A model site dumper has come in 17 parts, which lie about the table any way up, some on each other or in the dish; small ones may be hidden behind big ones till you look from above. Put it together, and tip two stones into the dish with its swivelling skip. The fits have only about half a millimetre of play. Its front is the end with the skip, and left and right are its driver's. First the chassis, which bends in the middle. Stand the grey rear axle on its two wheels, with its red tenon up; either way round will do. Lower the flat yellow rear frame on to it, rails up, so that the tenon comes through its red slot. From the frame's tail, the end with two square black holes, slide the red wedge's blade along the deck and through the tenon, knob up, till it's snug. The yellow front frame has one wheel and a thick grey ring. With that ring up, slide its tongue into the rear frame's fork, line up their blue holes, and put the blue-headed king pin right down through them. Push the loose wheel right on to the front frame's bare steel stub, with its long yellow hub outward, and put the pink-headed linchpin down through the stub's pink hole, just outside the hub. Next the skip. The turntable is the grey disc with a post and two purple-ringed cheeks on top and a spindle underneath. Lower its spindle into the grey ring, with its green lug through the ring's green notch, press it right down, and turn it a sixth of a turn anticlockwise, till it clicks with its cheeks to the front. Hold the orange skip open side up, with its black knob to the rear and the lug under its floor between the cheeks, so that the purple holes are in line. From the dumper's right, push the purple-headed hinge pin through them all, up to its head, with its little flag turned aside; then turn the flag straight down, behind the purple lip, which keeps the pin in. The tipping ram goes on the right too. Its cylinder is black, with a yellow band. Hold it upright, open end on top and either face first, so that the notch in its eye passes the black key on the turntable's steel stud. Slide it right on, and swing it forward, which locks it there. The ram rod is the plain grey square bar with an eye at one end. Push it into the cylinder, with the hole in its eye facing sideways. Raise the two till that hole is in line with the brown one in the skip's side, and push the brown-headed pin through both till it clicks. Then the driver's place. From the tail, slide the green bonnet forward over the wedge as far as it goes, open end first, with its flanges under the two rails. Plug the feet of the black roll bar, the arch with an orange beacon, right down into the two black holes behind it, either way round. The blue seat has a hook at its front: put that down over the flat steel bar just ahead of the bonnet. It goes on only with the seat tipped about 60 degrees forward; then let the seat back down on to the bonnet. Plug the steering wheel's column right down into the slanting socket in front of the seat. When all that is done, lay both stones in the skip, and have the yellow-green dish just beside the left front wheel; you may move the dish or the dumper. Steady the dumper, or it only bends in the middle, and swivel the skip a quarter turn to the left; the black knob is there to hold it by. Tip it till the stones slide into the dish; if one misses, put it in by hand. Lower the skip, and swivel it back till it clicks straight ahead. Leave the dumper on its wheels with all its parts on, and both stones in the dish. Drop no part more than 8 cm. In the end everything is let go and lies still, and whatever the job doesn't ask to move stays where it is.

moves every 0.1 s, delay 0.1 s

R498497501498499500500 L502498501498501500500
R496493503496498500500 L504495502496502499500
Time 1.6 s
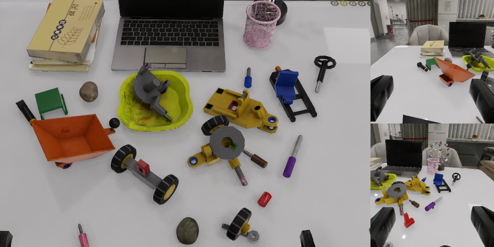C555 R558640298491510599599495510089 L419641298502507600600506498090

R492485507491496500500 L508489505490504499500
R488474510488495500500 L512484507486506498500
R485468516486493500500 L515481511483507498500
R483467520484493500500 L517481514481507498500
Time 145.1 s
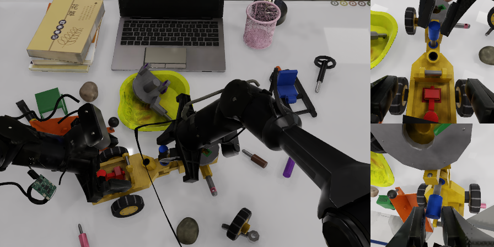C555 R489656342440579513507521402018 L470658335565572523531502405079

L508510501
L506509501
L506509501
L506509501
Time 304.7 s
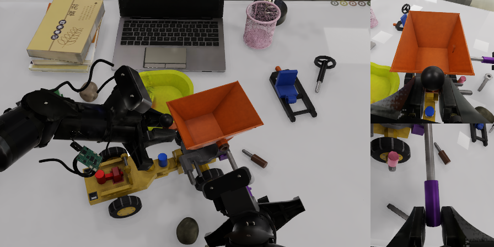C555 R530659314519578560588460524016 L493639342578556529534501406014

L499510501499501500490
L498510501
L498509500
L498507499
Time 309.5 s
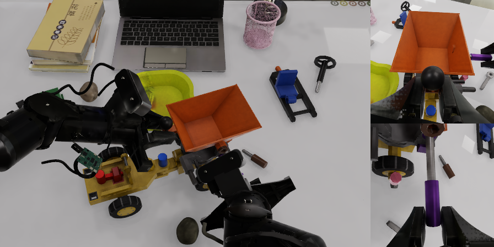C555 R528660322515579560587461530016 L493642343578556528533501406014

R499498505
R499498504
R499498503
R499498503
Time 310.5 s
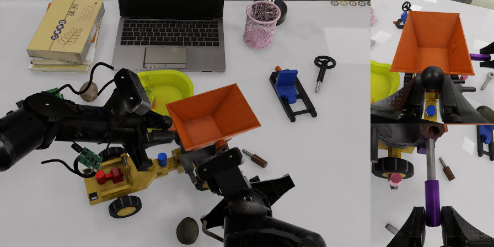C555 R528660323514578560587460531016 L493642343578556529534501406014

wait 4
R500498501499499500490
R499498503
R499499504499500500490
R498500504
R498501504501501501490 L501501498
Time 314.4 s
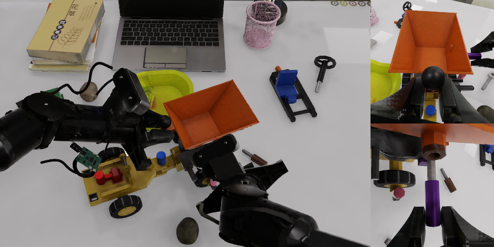C555 R525659330512579561586461533016 L493642343578556529534501406014

R495501508501502501490
R496501506
R497501507
R497500507500500500490
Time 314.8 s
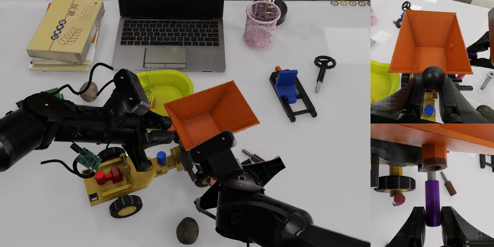C555 R525659331512578561586461532016 L493642343578556529534501406014

R497500507
R497500506
R497500504
R498500503
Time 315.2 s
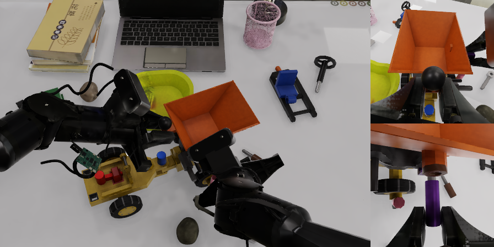C555 R524659332512578561586461533016 L493642343578556528534501406014

R498500503
R498500503
R498501503
R499500502
hold
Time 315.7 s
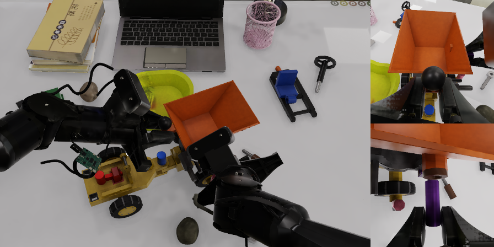C555 R524659333513578561586461533016 L493642343578556529534501406014

hold
hold
hold
R500501500500500500514
R500501500500500500513
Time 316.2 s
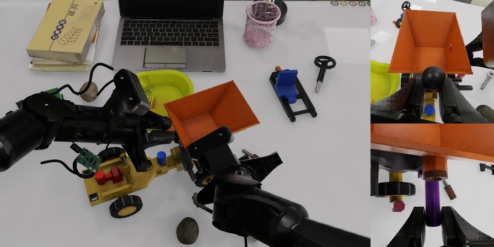C555 R524659333513578561586461532017 L493642343578556528534501406014

R500500499500500500510
R497501497 L499500503
R497502497 L499500503
R497501497 L499500503
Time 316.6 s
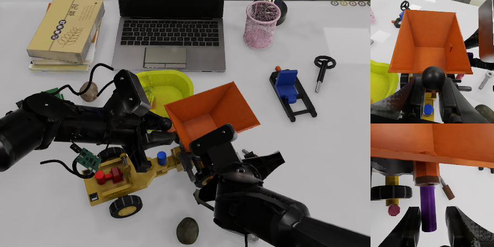C555 R525659334513578561587462530028 L493642343578556528533500406014

R498501498 L499500502
R498501498 L499500502
R499501499500499501500 L499500502
R499500499500498502500 L499500502
R499498500501497505500 L499500502
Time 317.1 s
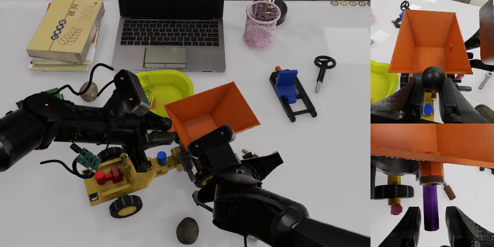C555 R524659333513578561587462531028 L493642343578556528533500406014

R497496501502495508500 L499500502
R498493502503495511500 L499500502
R497491503504495512500 L499500502
R497492502504495510500
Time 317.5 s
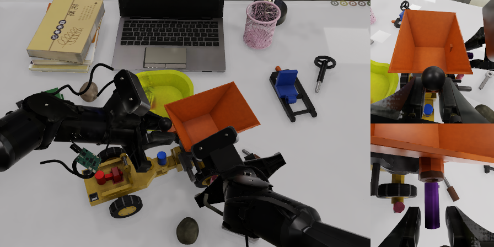C555 R524659333505578562588467535028 L493642343578556528533500406014

R497493502503496508500
R497495502502498506500
R498495502502499504500
R498496502501499503500
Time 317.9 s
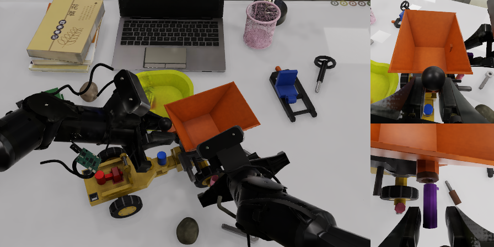C555 R524658333498577564588471537028 L493642343578556528533500406014

R498496501501499503500
R498496501501500503500
R498497501501500503500
hold
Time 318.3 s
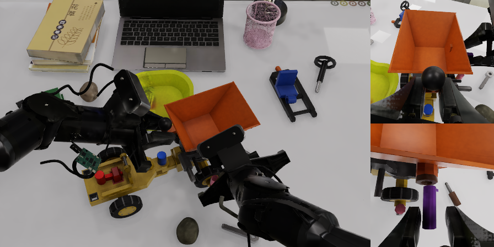C555 R524657334497576565588472538028 L493642343578556528533500406014

hold
hold
hold
hold
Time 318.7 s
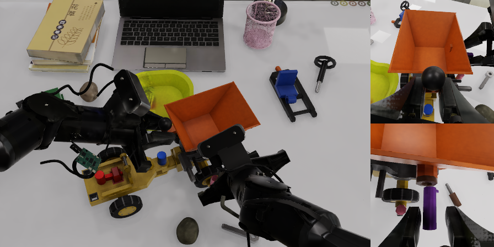C555 R523657334496576565588473538028 L493642343578556528533500406014

R498500499
R497500498
R497500497
R497500497
R498500498
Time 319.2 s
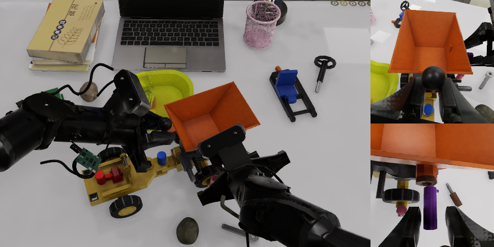C555 R523657334496576565589474537028 L493642343578556528533500406014

hold
R499500499500500499473
R499500499500500499473
R500500499500500499486
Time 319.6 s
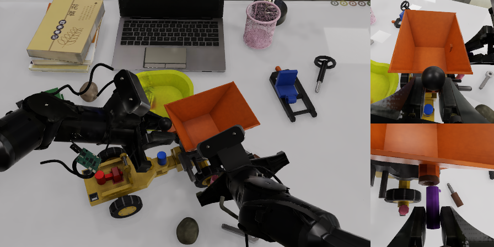C555 R523657333495576565589474537015 L493642343578556528533500406014

R500500500500499499486
R500500500500500499486
hold
hold
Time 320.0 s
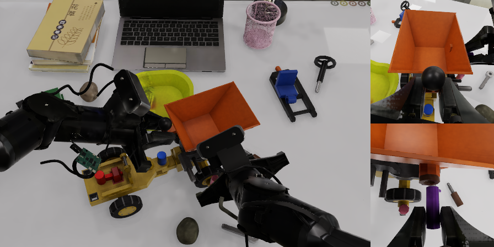C555 R523657333496576565589474537015 L493642343578556528533500406014

hold
hold
R500500501500500498490
R500500501501500497490
R500500501503500493490
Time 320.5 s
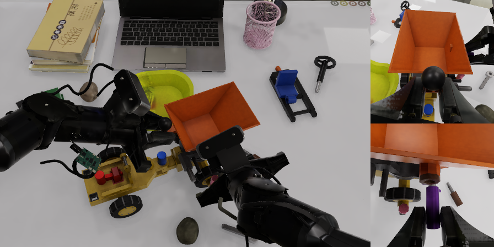C555 R523657333497576565589472537015 L493642343578556528533500406014

R500501502505500490490
R500500503505500488490
R499500504504500488490
R498500505503501491490
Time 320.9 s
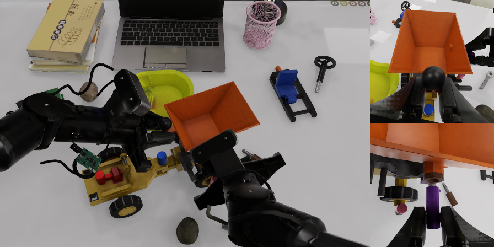C555 R523657333504573568586463535015 L493642343578556528533501406014

R498500505502501494490
R498501506502500497490
R499502506503499498490
R499501507502498498490
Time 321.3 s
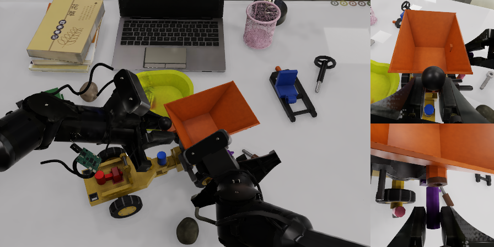C555 R522657334509572569584457534015 L493642343578556528534501406014

R499500507500497498490
R499500506
R498500506499499499490
R497500505
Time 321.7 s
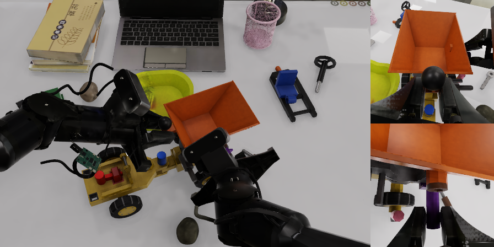C555 R522657335508571570583456534016 L493642343578556528534501406014

R497501504
R498501504
R498501503
R498501503
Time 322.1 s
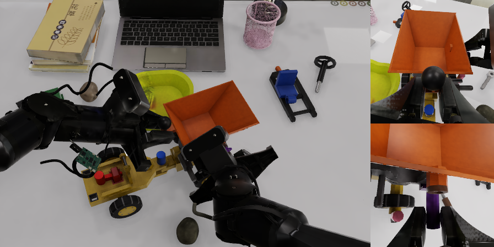C555 R522656336509571570583456534016 L492642343578556529534501406014

R499501503
R499501503
R499501503
R500501502
hold
L501500498
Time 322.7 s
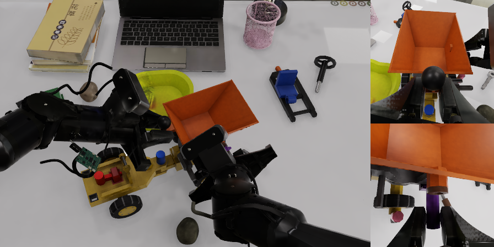C555 R521656336509571570583456535016 L492642344578556529534501406014

L501500498
L501500498
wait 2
R500500501
R500499502
R499499503499500500490
R498499504
R497500505500501501490 L501500498
R497500505502500502490 L502500497
